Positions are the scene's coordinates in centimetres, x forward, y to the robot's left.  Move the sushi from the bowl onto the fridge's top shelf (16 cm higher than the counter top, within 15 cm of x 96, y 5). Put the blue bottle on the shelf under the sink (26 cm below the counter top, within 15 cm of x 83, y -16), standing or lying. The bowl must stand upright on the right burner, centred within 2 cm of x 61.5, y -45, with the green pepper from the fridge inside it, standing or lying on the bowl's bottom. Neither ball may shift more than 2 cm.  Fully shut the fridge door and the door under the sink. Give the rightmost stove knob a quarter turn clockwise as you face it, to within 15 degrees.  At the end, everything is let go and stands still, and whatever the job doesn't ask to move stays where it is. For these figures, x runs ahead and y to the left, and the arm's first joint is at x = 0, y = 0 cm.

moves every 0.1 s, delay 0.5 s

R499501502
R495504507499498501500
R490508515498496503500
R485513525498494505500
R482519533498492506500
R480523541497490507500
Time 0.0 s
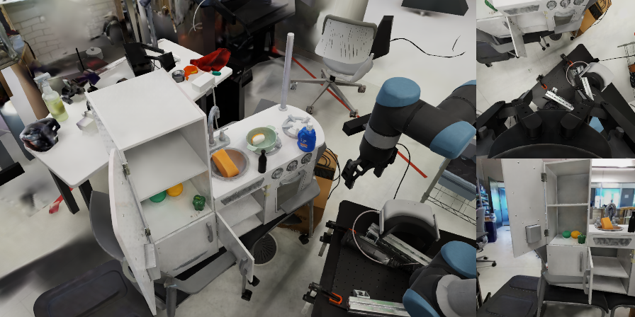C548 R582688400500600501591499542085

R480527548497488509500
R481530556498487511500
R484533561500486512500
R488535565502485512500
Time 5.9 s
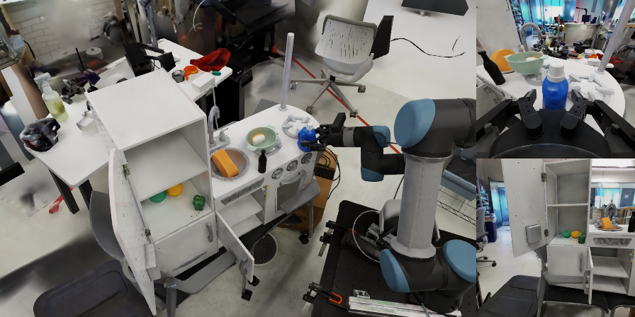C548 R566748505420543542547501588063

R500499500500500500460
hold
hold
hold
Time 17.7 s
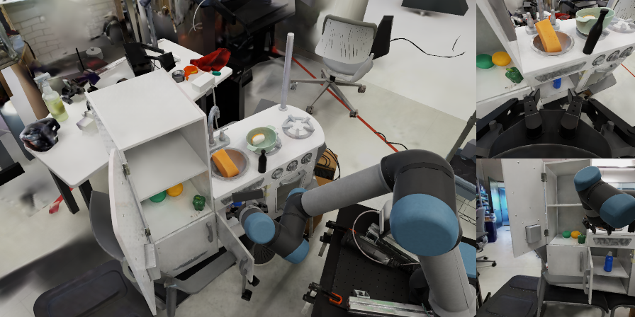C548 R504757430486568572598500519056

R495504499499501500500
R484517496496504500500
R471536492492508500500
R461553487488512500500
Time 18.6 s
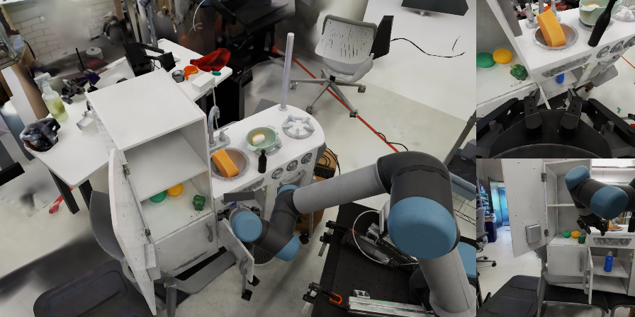C548 R497762427491574567599502512056

R494519493497504498500
R499508497
R501504499
R501504500
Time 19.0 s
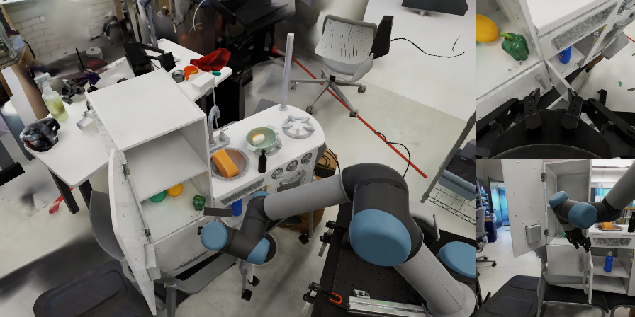C548 R483784420503583555600502492056

R501504500
R501503500
R501502500
hold
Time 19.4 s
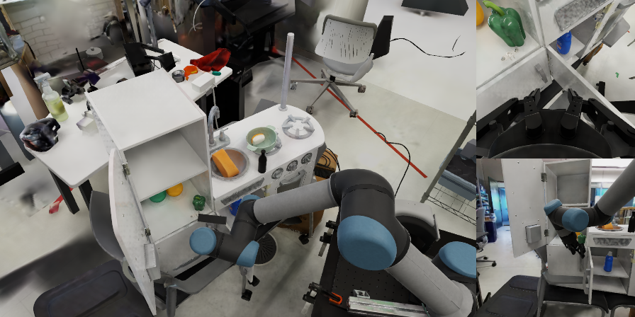C548 R480790418507585552599500486056

hold
R505504502501499500500
R509506505502498500500
R513508507503497500500
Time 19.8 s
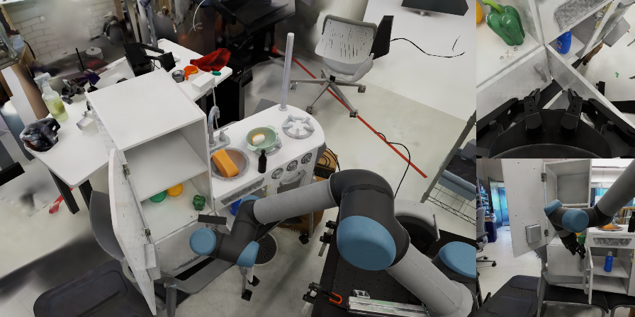C548 R481790418507585552599500486056

R510505506503498500500
R511502506504496500500
R512498507505495500500
R515497508506493500500
R514495508506493500500
R511495507505495501500
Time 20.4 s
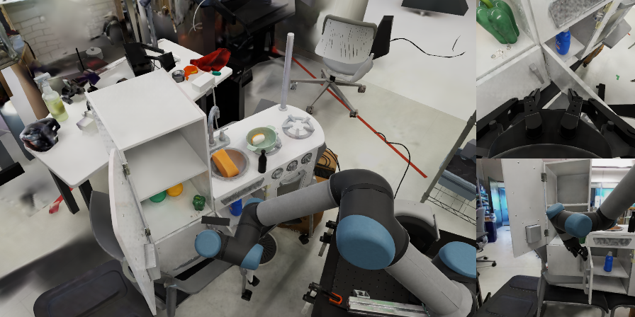C548 R484793419506584554599500489056

R510495508505495501500
R510494509506494501500
R512494511508492501500
R512494512508492501500
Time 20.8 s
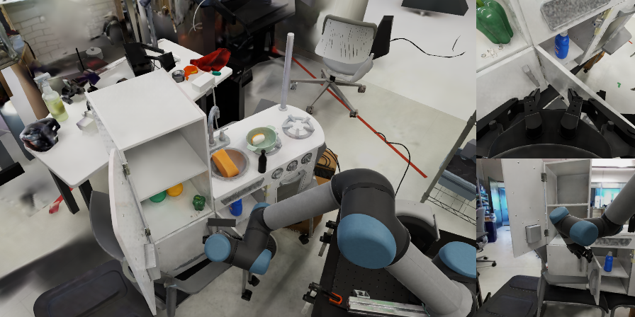C548 R488794421504581558600500494056

R508495508505495501500
R507497509505495501500
R507498510505494501500
R510498514507492501500
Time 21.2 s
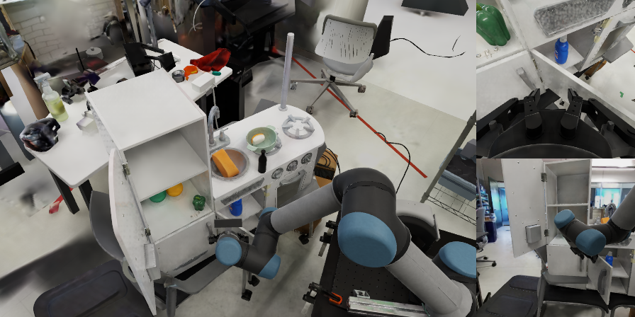C548 R493794424498576565600500503056

R510498513507493501500
R510499514507493501500
R509499515507493501500
R508500516507492501500
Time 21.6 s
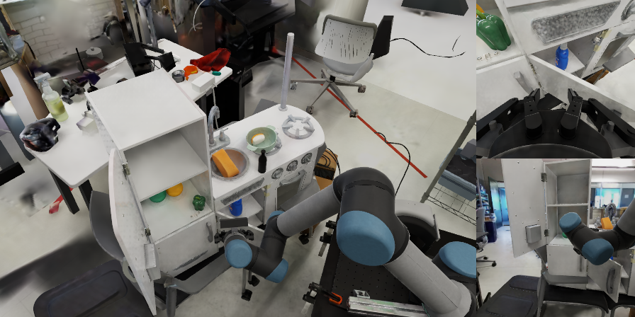C548 R496793427492571570599501511056

R507500515507492502500
R505500510504495501500
R503500510504495501500
R502500512505494502500
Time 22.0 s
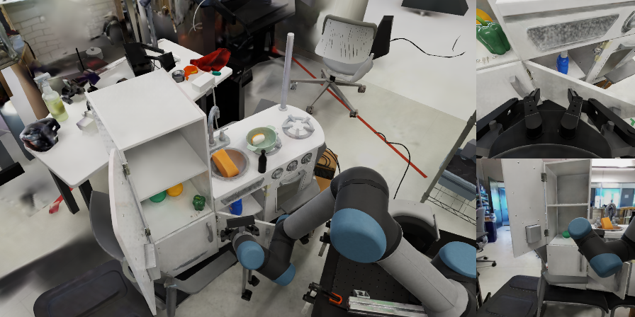C548 R499793431485566574598501519056

R502499517507492503500
R503499517507493502500
R502499511504496501500
R500499511504495502500
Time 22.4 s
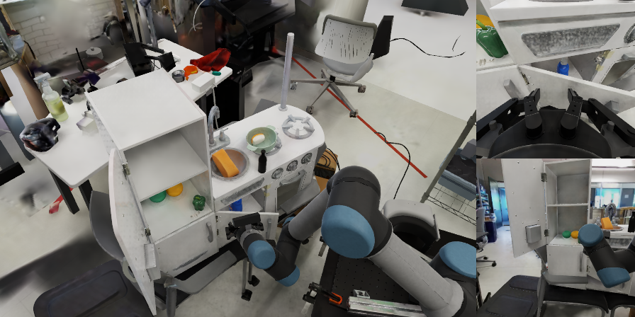C548 R501793437477559577596500528056

R499499513505493503500
R499499517507491503500
R499499515506493503500
R497499515506493503500
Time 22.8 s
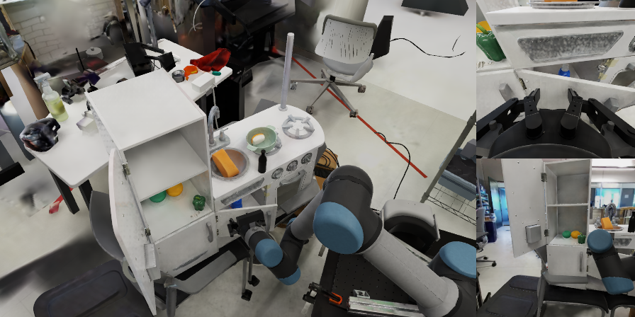C548 R502793442469552579593500537056

R496499515506492504500
R496499513506493503500
R496499511504496502500
R496499510503498501500
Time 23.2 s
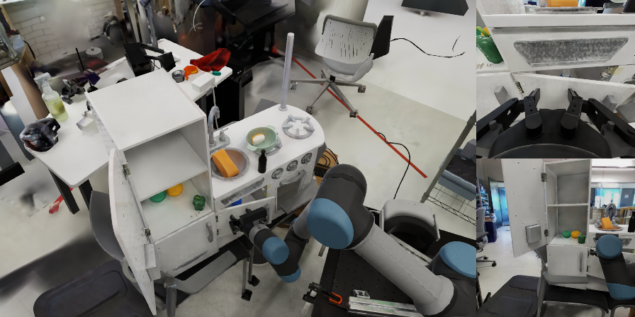C548 R502792447460546579590500544056

R496499509
R496499507
R500500500
R500500500500500500500
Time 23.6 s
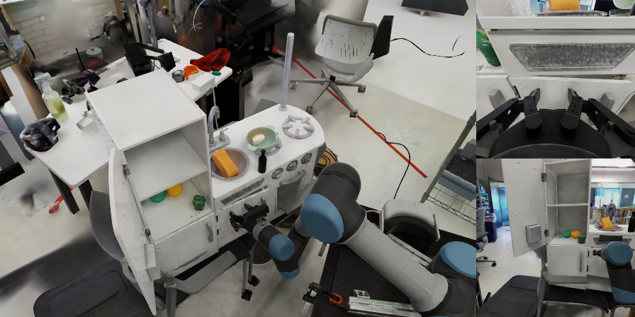C548 R501792452452539579585500552056

R502500497
R500497500
R500497500
R500497501
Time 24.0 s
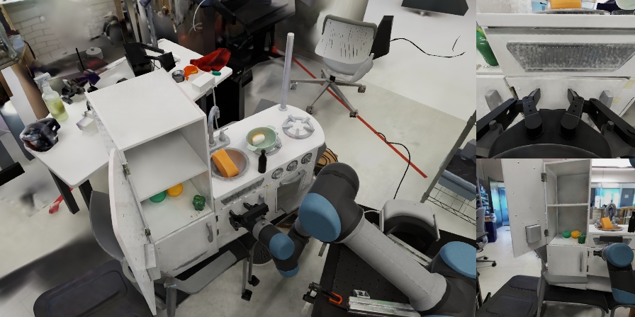C548 R500793453451538578585499553056

R499497501
R499497500
R499497500
R500498500
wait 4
R505490493
R510481485
R518464483496500497500
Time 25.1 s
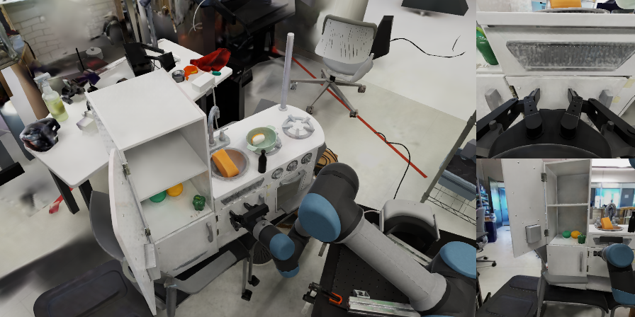C548 R501793453451538578585499553056

R522455486492500495500
R526445492487500493500
R527444494486500492500
R527443499485500491500
R526443501485500491500
R524443507485500491500
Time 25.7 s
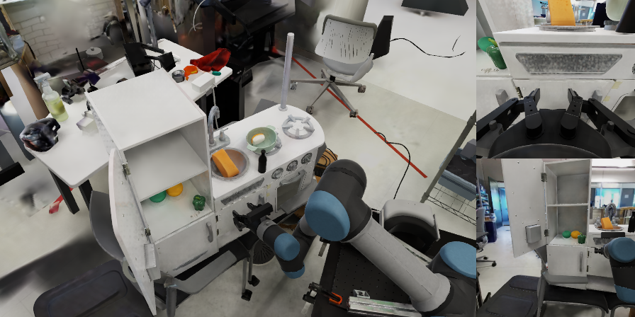C548 R505785448452541577585499553056

R523442510485500491500
R521443514486500491500
R520442516486500491500
R517445517487500492500
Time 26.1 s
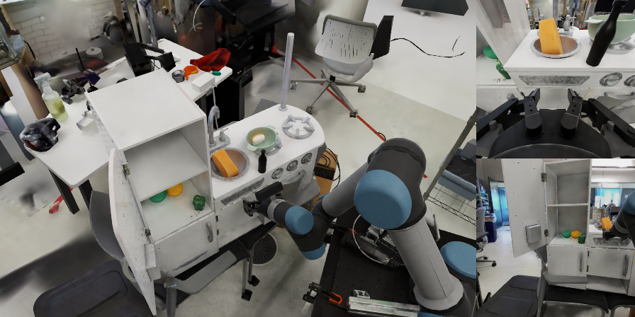C548 R514765446457559568584500554056

R516448517488500492500
R512460513491500494500
R509470510493500495500
R504485505496500498500
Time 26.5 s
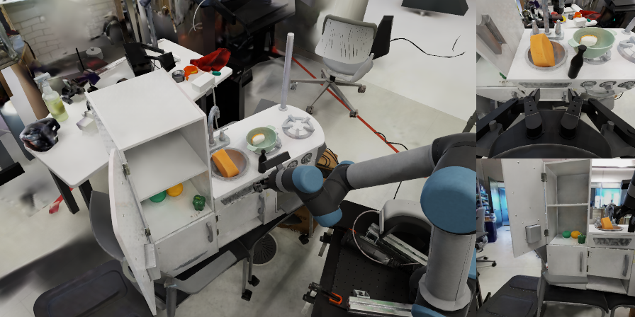C548 R523744450465575556584500554056

R501493503
hold
hold
hold
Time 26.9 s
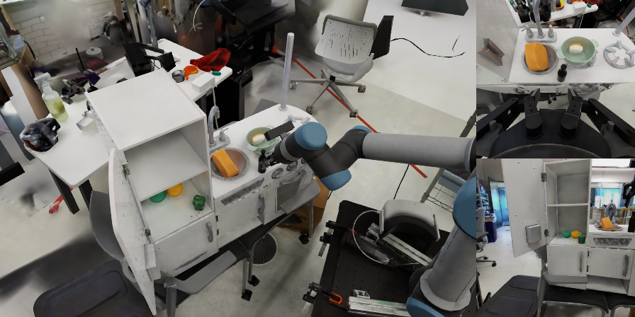C548 R528727455472585544585500553056

hold
R498501506
R493504523497500497500
R488508545494500494500
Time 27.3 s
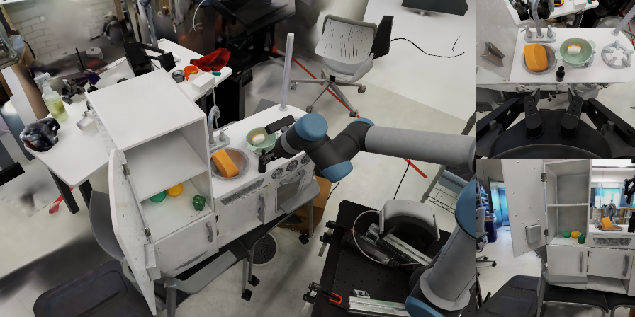C548 R529724456473587542585500553056

R485512565490500492500
R486517575489500492500
R491521577488500493500
R496523571488500494500
R500522558490500495500
R501516538493500496500
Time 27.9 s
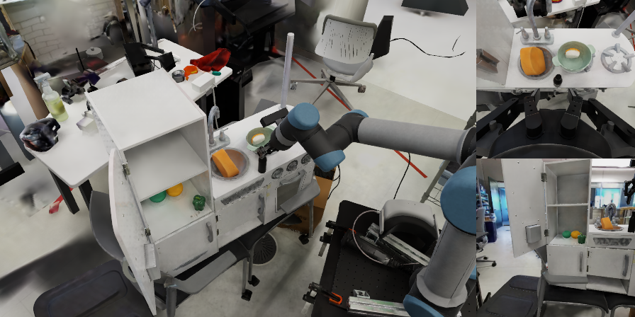C548 R527725463476589539585499553056

R501510517497500498500
R500505504
R500505500
R500504500
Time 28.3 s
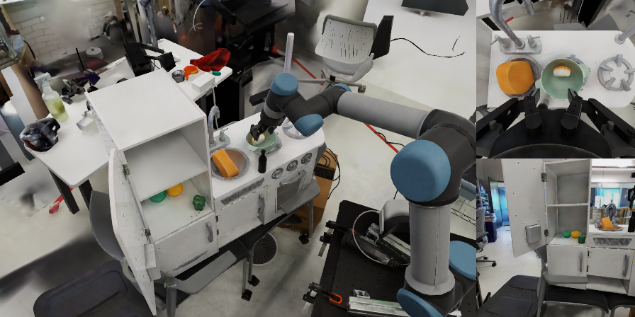C548 R523731493485596525585500553056

R500504500
R500503500
R500502500
hold
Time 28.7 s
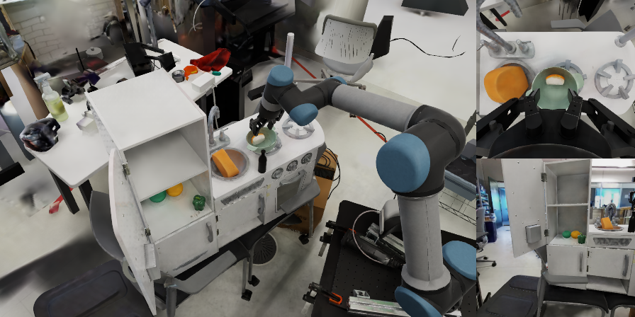C548 R524734500487597521585500553056

hold
hold
R499507501
R499512503
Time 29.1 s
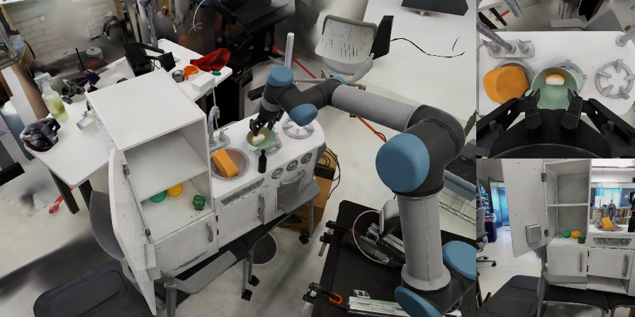C548 R524734500487597521585500553056

R499516504499499500500
R499516504
R499514503500498500500
R498514503
R499514503
R498516503
R498516503
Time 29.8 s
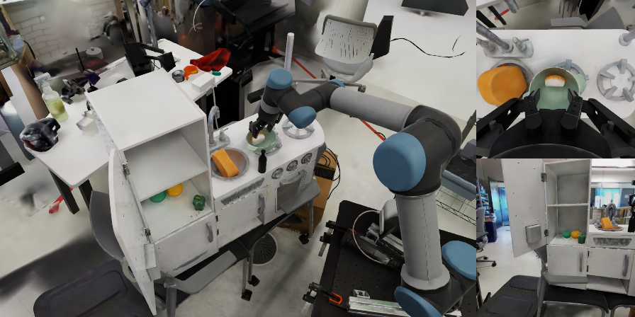C548 R523738501487597520584500554056

R498514503
R499512503
R499511502
R499511502
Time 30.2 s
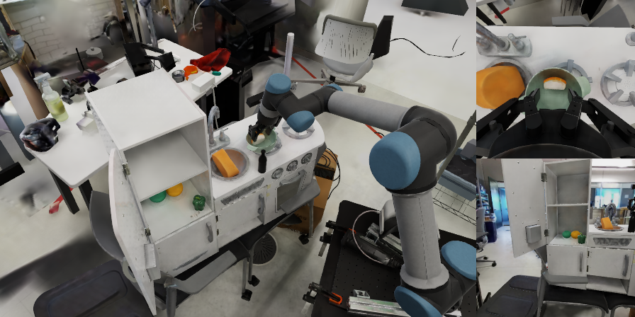C548 R523743502486597520583500555056

R499510502
R500506501
R500502500
R501501499499499499460
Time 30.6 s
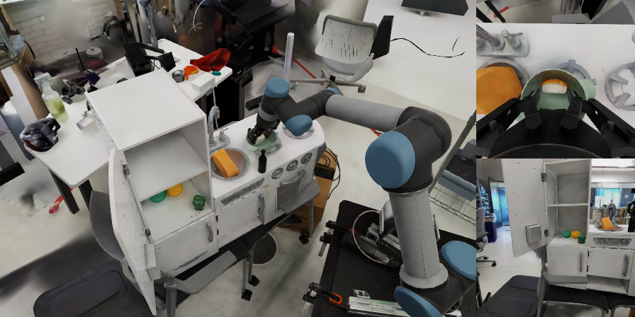C548 R522748503486597520583500555056

R501502499499499499460
R500501500499500500460
R500501500500500500460
R500501500500500500460
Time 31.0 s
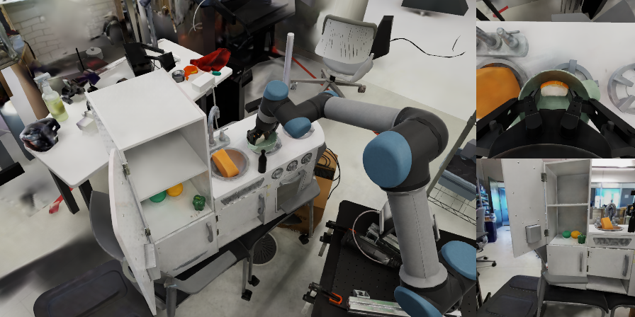C548 R522751504486597520583500555056

R501501500500500500460
hold
hold
hold
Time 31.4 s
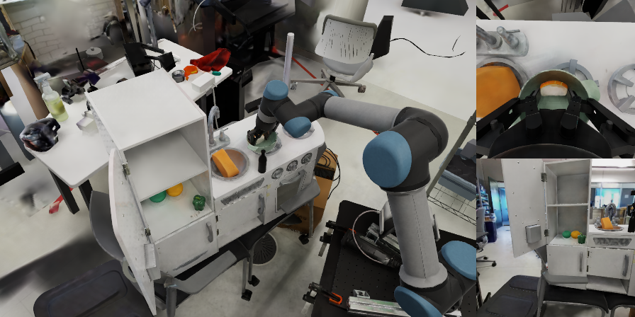C548 R522751503487597520583500556052

hold
R502494498
R502486497
R502473494
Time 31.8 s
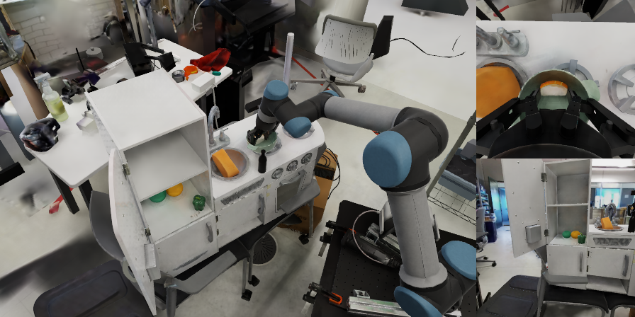C548 R522751503486597520583501556052

R501463493
R501453490
R500448489
R499454490
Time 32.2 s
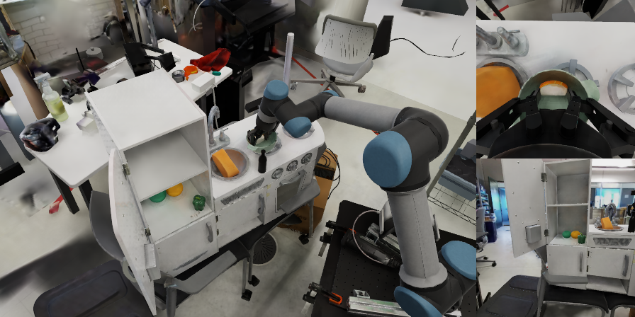C548 R522750503486597519583501556051

R499463493
R499478496
R499486498
R499492500
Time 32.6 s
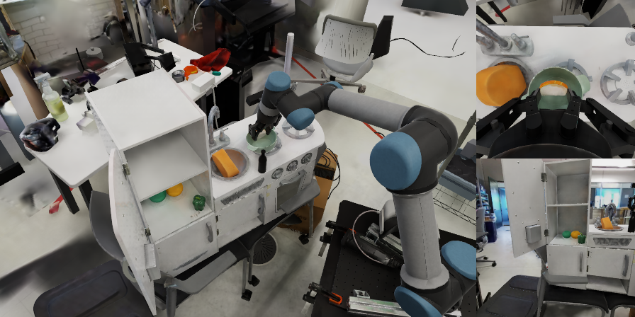C548 R523741501487597519583501555051

R499493500
R500495500
R500497500
hold
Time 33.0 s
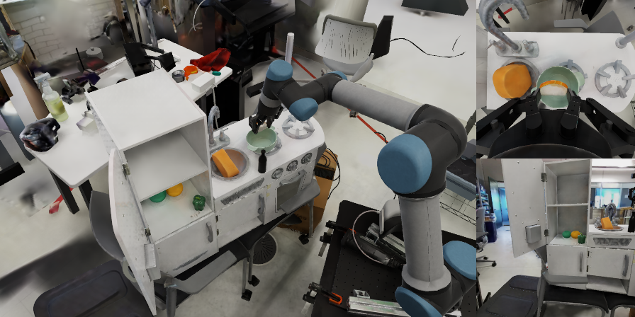C548 R523729498487597519583501555051

hold
hold
hold
R493498492502499500490
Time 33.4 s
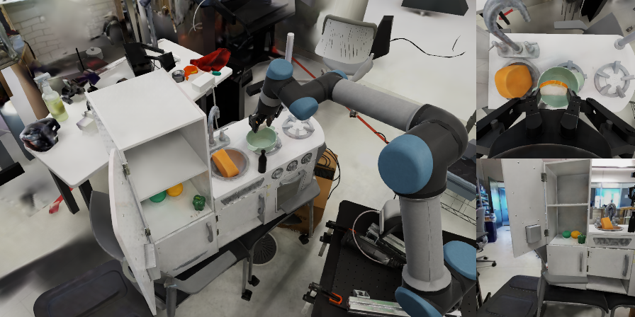C548 R522728498486597519583501555051

R474494469506498500490
R449487436511497502490
R431479402516496505490
R426472377519495509490
R433468360519495513490
R461480408511497509490
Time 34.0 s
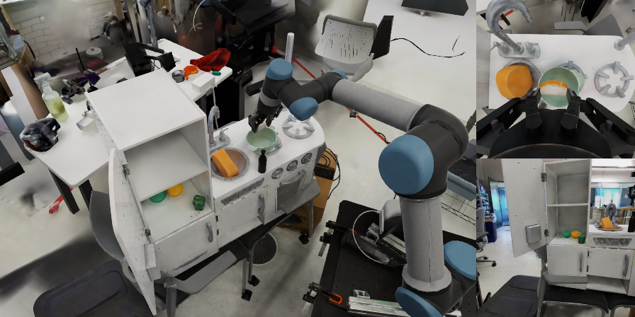C548 R521727496486597521583500556051

R472480409509498511490
R479478408509498512490
R480475390510497515490
R491483429506497510490
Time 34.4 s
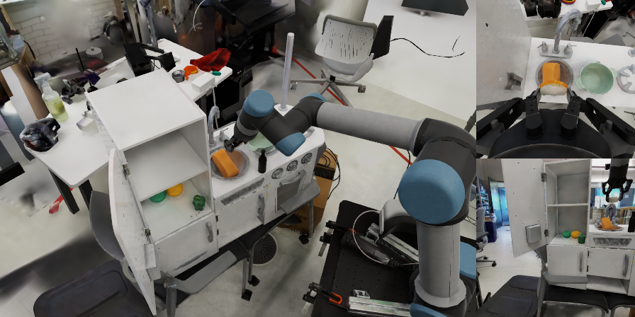C548 R497719461478589539580494560051

R497494468502499505490
R499500492
R500502500
R500502499
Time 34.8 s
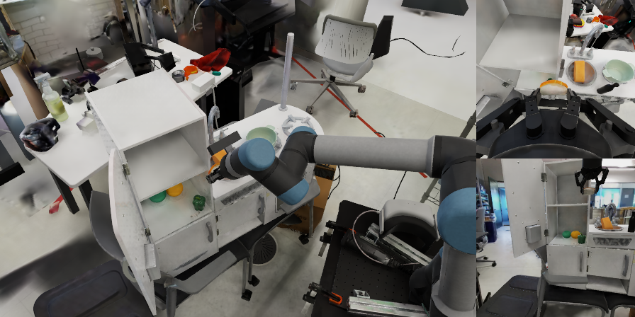C548 R485710424463579550579498562051

R500503499
R500502500
hold
hold
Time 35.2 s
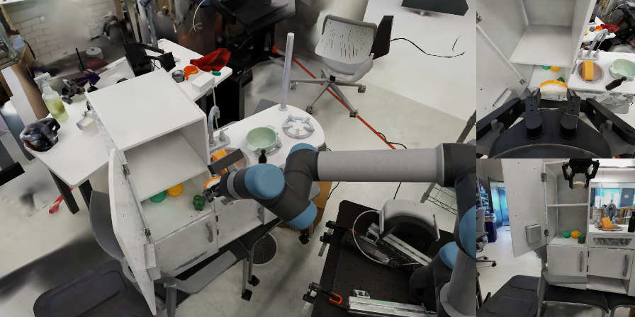C548 R483706411457574552578501563051

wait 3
R491502506
R467504522502499501490
R438509543504498503490
R419515559506498505490
R418522565506499505460
R431525559506499504460
R455520542504499502460
R479510520
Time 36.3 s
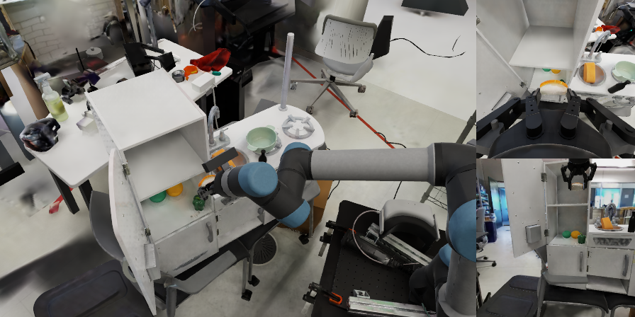C548 R480707413457574552578501563051

R495502506
hold
hold
hold
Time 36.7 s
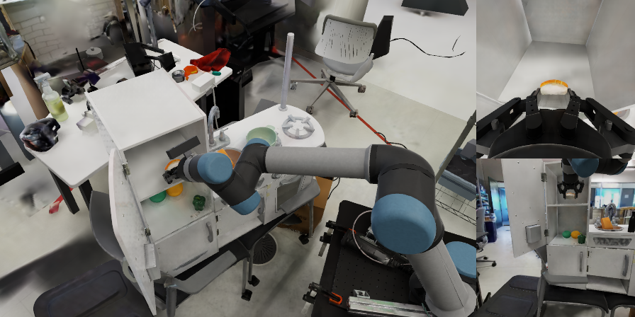C548 R450715437452567557576500564050

hold
R499502500
R499505500
R499508500500500501490
R500509500
R500507500500500501524
R500505500500501500524
R500503500500501500524
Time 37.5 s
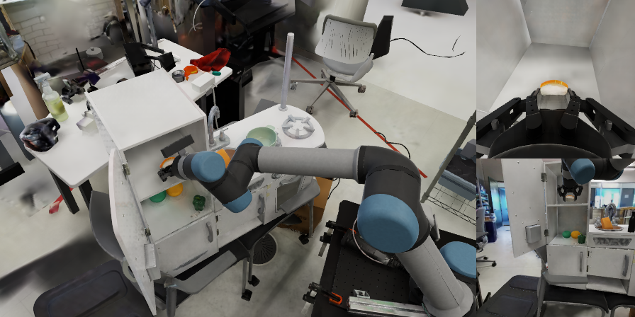C548 R447717440451566557576500565050

R500503500500500499519
R500502499500500500507
R500502499
hold
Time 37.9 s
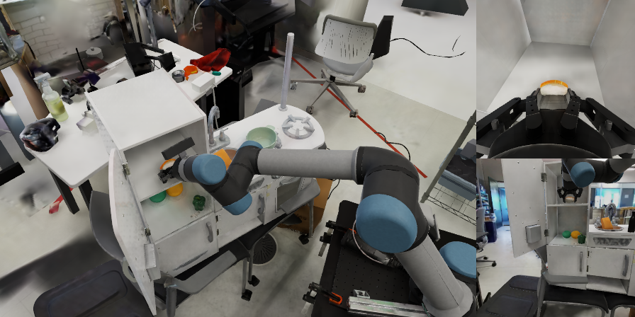C548 R446719440450565557576501565052

hold
hold
hold
hold
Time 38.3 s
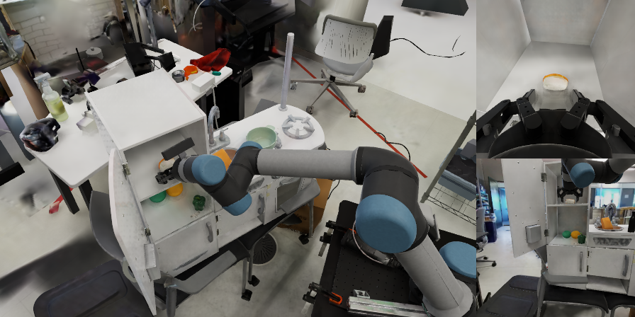C548 R446719440451565558576500565074

hold
R504495494
R509489488
R514482483
R515479481
R519473476501503500500
R523468471501506501500
R526466470501509501489
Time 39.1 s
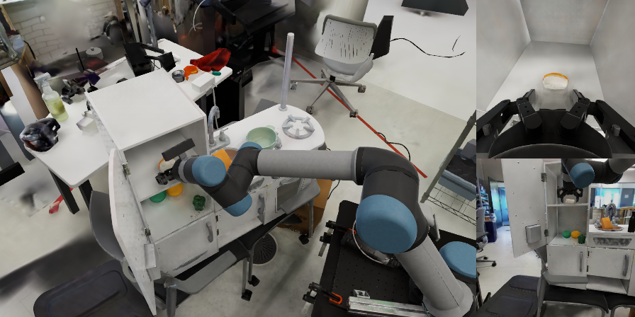C548 R447719439451565558577500564074

R525467471501509502489
R520473477501507501490
R516478482501505501500
R509487491
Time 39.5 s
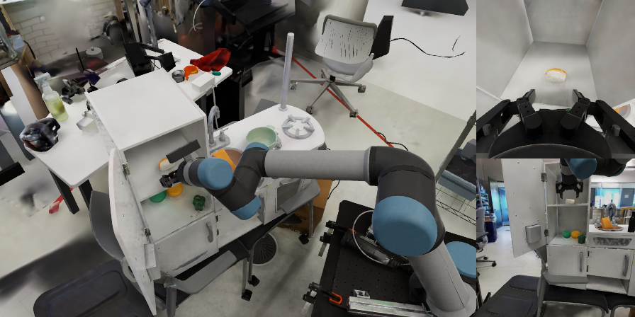C548 R453713431453565559578500563074

R504492496
R501495500
R501495500
R501495500
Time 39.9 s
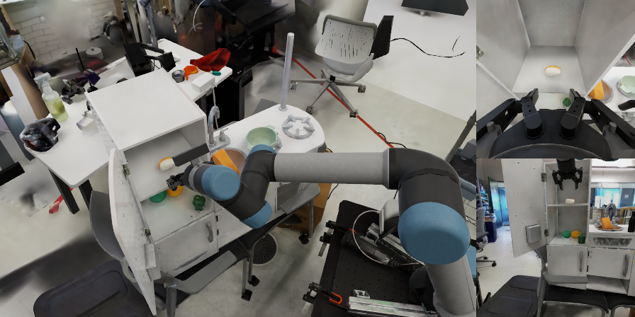C548 R460704422458564564584500555063

R501495500
R501496500
R501497500
R501498500
hold
